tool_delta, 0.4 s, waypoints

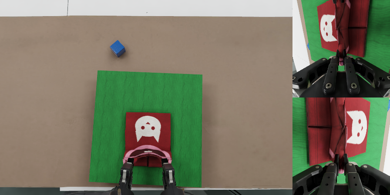R 58 681 -145, -10 78 62, -1 -63 78, 12. L -63 683 -145, 12 77 62, -4 63 -78, 12. Camera 863, -1 99 12, 100 1 0

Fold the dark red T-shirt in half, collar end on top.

R501500500500500500491 L500500500500500500491
